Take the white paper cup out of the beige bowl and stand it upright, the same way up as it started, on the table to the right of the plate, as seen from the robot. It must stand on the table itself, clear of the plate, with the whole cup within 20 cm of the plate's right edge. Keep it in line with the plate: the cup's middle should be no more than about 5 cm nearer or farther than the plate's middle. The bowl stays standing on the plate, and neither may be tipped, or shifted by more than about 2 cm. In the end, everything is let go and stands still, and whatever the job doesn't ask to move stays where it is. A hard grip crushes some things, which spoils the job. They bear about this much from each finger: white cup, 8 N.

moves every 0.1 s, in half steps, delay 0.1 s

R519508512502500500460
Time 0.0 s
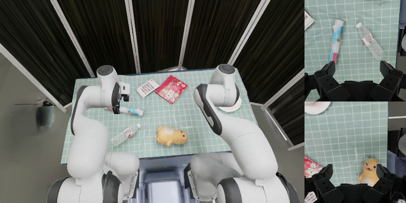C561 R570736368498600498499498400085e571651251 L444736370500600499502499400085e446651251

R538516525504500500460
R561526539504500498460
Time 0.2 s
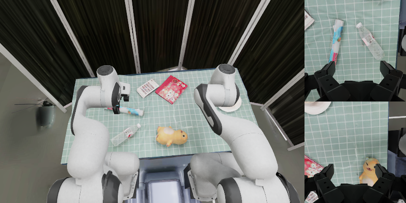C561 R571736369498600499499499400076e571651252 L444736370500600499502499400085e446651251

R579536546504498498460
R584542549502498496465
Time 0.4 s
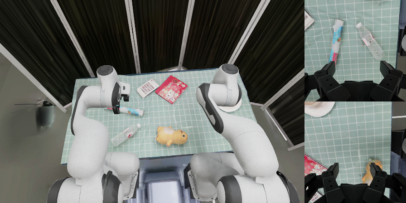C561 R575737372497600501498501400058e571650253 L444736370500600499502499400085e446651251

R586544551500498496474
R586544553500496496484
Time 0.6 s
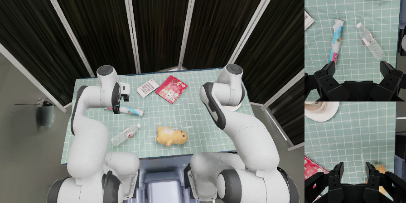C561 R581740375497600503497503400039e571649257 L444736370500600499502499400085e446651251

R584542555500496496493
R584544557
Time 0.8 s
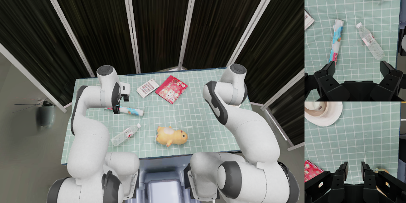C561 R586743378497600504497504400027e571647262 L444736370500600499502499400085e446651251

R584544557500496496500
R584546557500496496500
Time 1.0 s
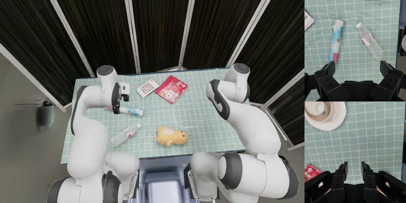C561 R592746382497600505497505400027e572646267 L444736370500600499502499400085e446651251

R584548555502496496500
R586550555
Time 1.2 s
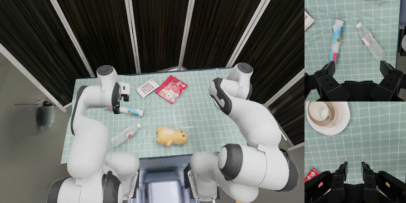C561 R597748386497600506497506400027e573644273 L444736370500600499502499400085e446651251

R584550555
R582552555500498496500
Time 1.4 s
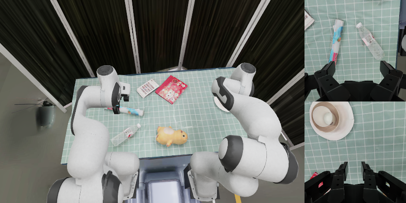C561 R603751389498600507498507400027e575644279 L444736370500600499502499400085e446651251

R580556557
R576558556502498498500
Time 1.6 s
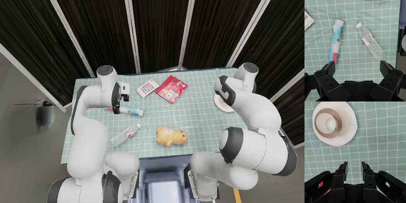C561 R609755393499600508498508400027e576643285 L444736370500600499502499400085e446651251

R572562556
R572564556502498500500
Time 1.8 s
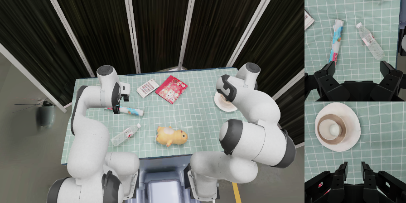C561 R615758396500600509498509400027e577644291 L444736370500600499502499400085e446651251

R570566556502498500500
R568572556504498500500
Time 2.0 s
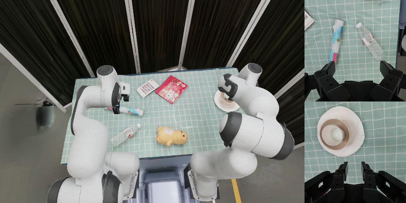C561 R619762400500600510498510401027e578644298 L444736370500600499502499400085e446651251

R562574553
R556572547
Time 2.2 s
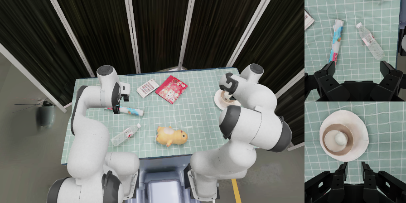C561 R624767403499599511498511401027e579646304 L444736370500600499502499400085e446651251

R545562540500498498500
R535554533502498498500
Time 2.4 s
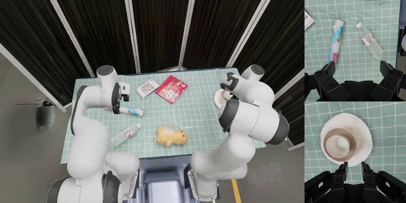C561 R628771406500599512498512401027e581648310 L444736370500600499502499400085e446651251

R526548526
R520542522
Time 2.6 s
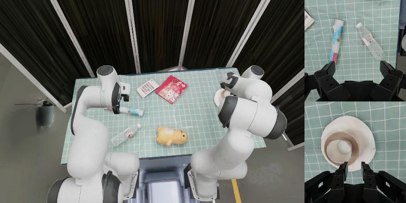C561 R630775408500599512498512401027e581649315 L444736370500600499502499400085e446651251

R515538517502498500500
R513532517
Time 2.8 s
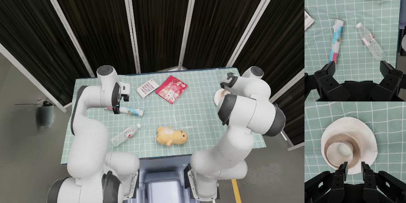C561 R631777409500599512498512401027e582650317 L444736370500600499502499400085e446651251

R509526515
R507524513
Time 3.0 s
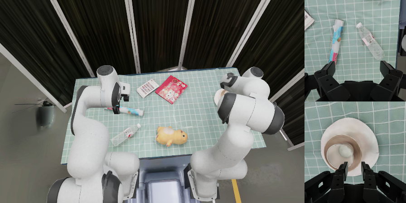C561 R632779409500599513498513401027e582651319 L444736370500600499502499400085e446651251

R505524510
R503528510
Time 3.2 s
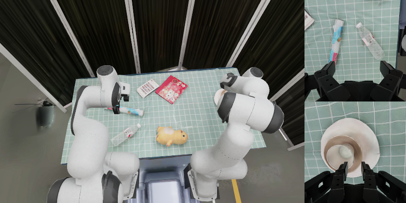C561 R632780410500599513498513401027e582652320 L444736370500600499502499400085e446651251

R503528510
R503522508
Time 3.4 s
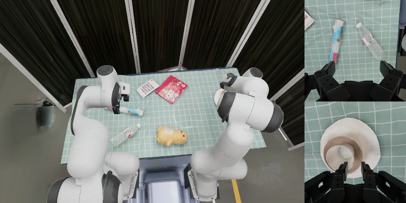C561 R632781410500599513498513401027e583652321 L444736370500600499502499400085e446651251

R503516508
R503512508
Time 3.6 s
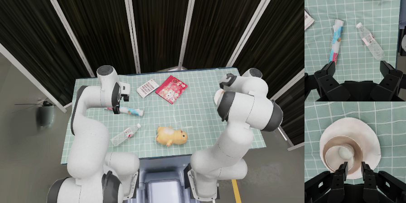C561 R632783410500599513498513401027e583652322 L444736370500600499502499400085e446651251

R503510508
R502510506
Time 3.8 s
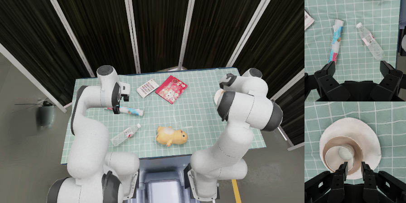C561 R633783411500599513498513401027e583653322 L444736370500600499502499400085e446651251

R502510504
R502508502
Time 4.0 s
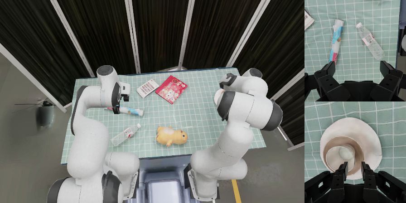C561 R633783411500599513498513401027e583653323 L444736370500600499502499400085e446651251

R502504502
hold
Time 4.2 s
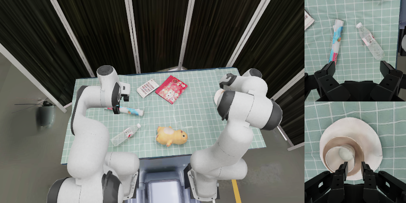C561 R633784411500599513499513401027e583653323 L444736370500600499502499400085e446651251

hold
hold
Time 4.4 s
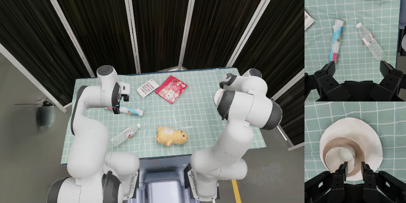C561 R633784411500599513499513401027e583653324 L444736370500600499502499400085e446651251

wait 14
R500518506
R501536514
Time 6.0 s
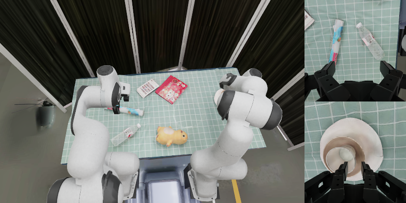C561 R633784411500599513499513401027e583654324 L444736370500600499502499400085e446651251

R503550516
R505558516
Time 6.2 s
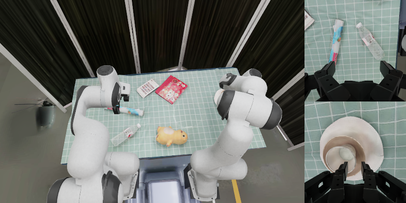C561 R632786412499599513498513401027e583654325 L444736370500600499502499400085e446651251

R509552515500500498489
R509542511500500498489
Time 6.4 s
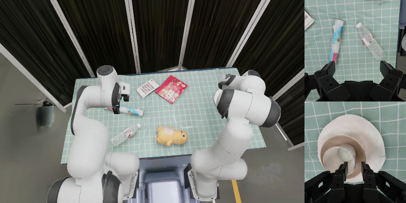C561 R632789412499599513498513401026e584655327 L444736370500600499502499400085e446651251

R509530509502498498492
R509520509
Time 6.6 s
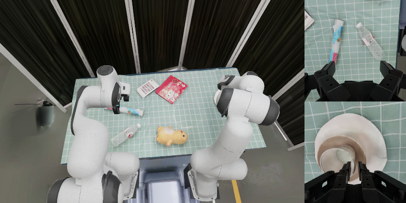C561 R632792412499599513498513401016e584657329 L444736370500600499502499400085e446651251

R507514509502500498491
R507510509500500498491
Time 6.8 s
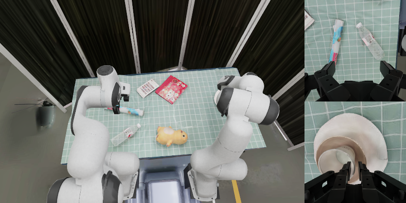C561 R632793412499599514499514401015e585657329 L444736370500600499502499400085e446651251

R505508508500500498494
R505508508
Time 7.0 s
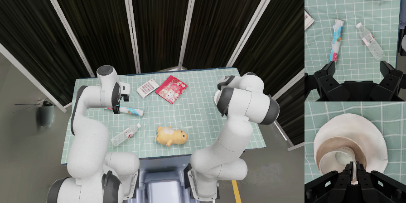C561 R633793412500599514499514401007e585657330 L444736370500600499502499400085e446651251

R505508508
R503508508
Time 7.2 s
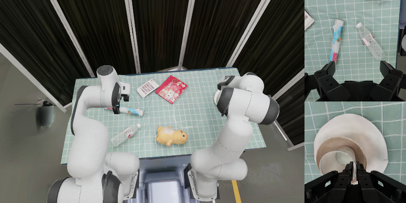C561 R633793412500599514499514401007e585657330 L444736370500600499502499400085e446651251

R504506506
R502504504
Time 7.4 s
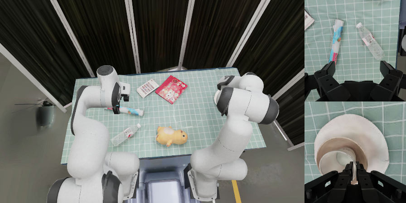C561 R633794413500599514499514401007e585658330 L444736370500600499502499400085e446651251

hold
hold
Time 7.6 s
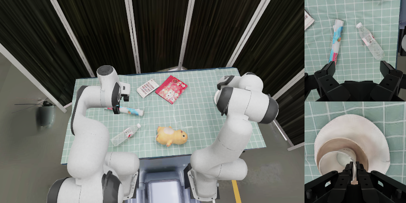C561 R633794413500599514499514401007e585658331 L444736370500600499502499400085e446651251

R500494498508500501500
R500492498516500501500
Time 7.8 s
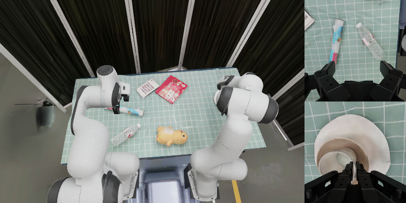C561 R633794414500599514499514401007e585658331 L444736370500600499502499400085e446651251

R499488492522500500500
R497486484522498500500
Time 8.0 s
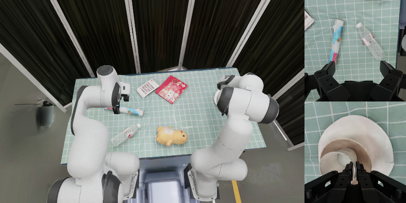C561 R634794415500598519498519402007e586658331 L444736370500600499502499400085e446651251

R494482479520498500500
R490474479520498500500
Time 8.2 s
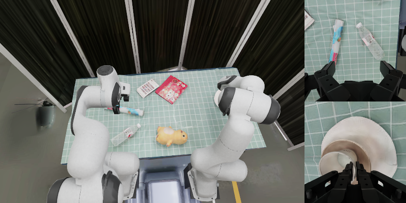C561 R635795416501597524498524403007e587658330 L444736370500600499502499400085e446651251

R490464479520498500500
R488458479520498500500
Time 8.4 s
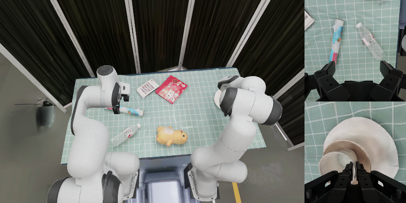C561 R635794416501596529498529404007e588658329 L444736370500600499502499400085e446651251

R490446477520498500500
R490438477518496499500
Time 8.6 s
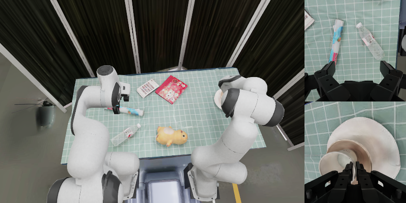C561 R635792416501594535497535406007e589657328 L444736370500600499502499400085e446651251

R492422477508496499500
R494412479498496500500
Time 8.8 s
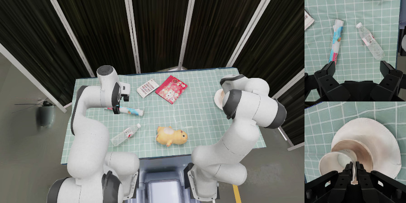C561 R635789416501592539498539408007e589655325 L444736370500600499502499400085e446651251

R494416479486498501500
R494424477474500502500
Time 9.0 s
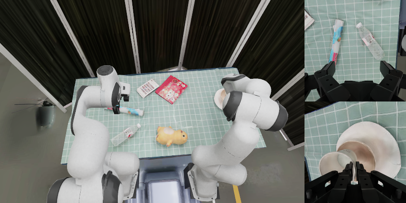C561 R636784416501592539499539408007e588654322 L444736370500600499502499400085e446651251

R494442477470500504500
R497458482470502504500
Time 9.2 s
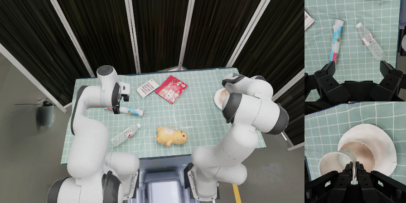C561 R636779416501594533500533406007e587652319 L444736370500600499502499400085e446651251

R497474486478502502500
R497486488486502501500
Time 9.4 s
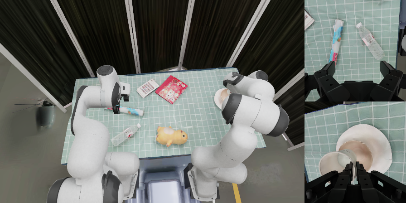C561 R637776415500596527500527404007e586651318 L444736370500600499502499400085e446651251

R495492486490502501500
R493496485492502501500
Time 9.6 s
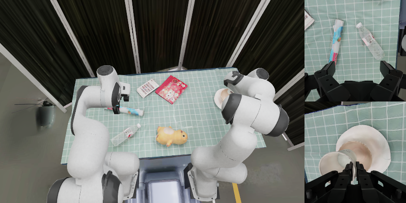C561 R637775415500597525500525403007e586651318 L444736370500600499502499400085e446651251

R495496486494502502500
R495494488494502502500
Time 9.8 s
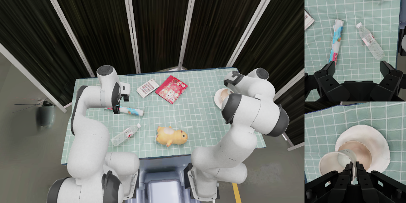C561 R637775415500597525500525403007e586651318 L444736370500600499502499400085e446651251

R495494490
R494492494
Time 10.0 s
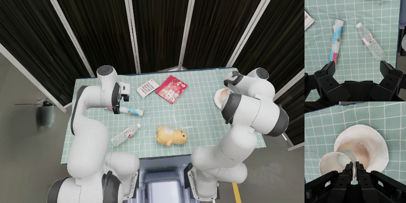C561 R637775414500597523499523403007e585651318 L444736370500600499502499400085e446651251

R496492496
R496494496
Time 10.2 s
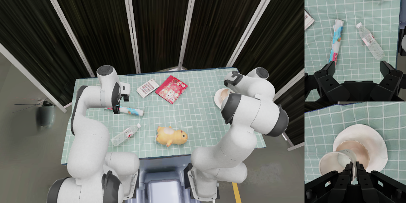C561 R636775414500597522499522403007e585651317 L444736370500600499502499400085e446651251

R498496496
R498498496
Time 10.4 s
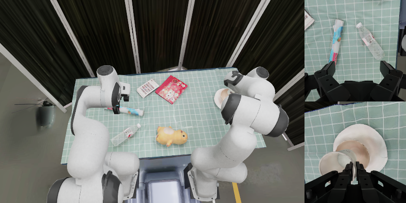C561 R636774414500597522499522403007e585651317 L444736370500600499502499400085e446651251

R498500496
R498502496
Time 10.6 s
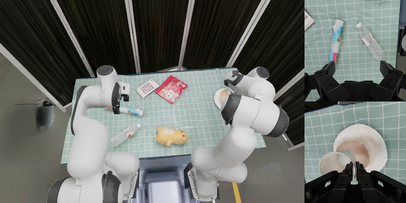C561 R636774414500597522499522403007e585651317 L444736370500600499502499400085e446651251

R498502496
R498502496
R498502496
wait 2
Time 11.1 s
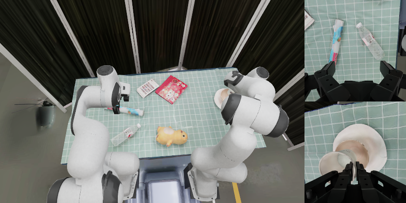C561 R636774414500598522499522402007e585651317 L444736370500600499502499400085e446651251

hold
hold
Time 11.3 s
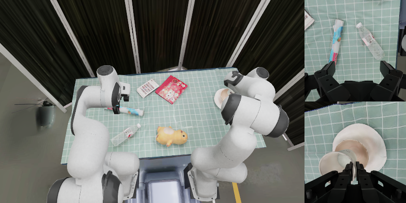C561 R636774413500598522498522402007e585650317 L444736370500600499502499400085e446651251

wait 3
R524500506
R547500510498500498500
R575500514496500500500
R597502522494498500500
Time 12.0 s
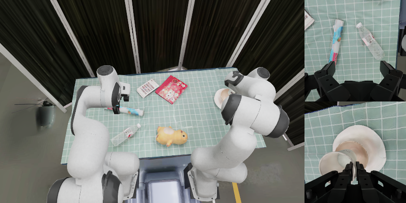C561 R638773413500597522498522403007e585650316 L444736370500600499502499400085e446651251

R604510526492496501500
R610524531492496501500
